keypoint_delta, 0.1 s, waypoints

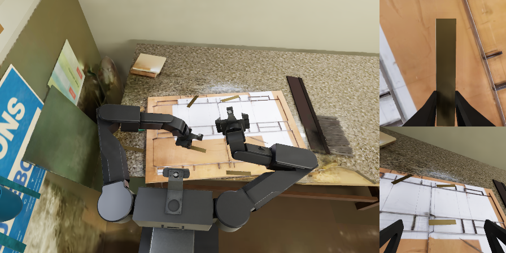R 212 795 596, 6 38 92, 96 -28 5, 99. L 20 1003 554, 33 94 -9, -26 0 -96, 22. Camera 1088, 2 83 56, 100 -2 0

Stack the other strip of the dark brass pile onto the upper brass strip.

R500500500504499500496501500 L464496501503500510498500489
